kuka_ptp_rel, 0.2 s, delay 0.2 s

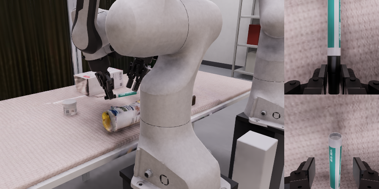R joints 23 12 9 -144 63 162 26, 420 12 73, 7 40 -91, -98 17 0, 43. L joints -3 12 -11 -145 -31 155 70, 436 113 58, -4 -26 -96, -98 17 0, 14. Camera -364 622 376, 72 -61 -32, -64 -76 0

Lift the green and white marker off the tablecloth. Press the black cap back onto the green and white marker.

R: PTP_REL {A1 -0.79, A2 -3.52, A3 -1.13, A4 -1.68, A5 -3.23, A6 -2.14, A7 1.90}
R: GRIP(42.6)
L: PTP_REL {A1 0.47, A2 0.22, A3 0.27, A4 0.81, A5 1.27, A6 -1.35, A7 2.51}
L: GRIP(0.0)
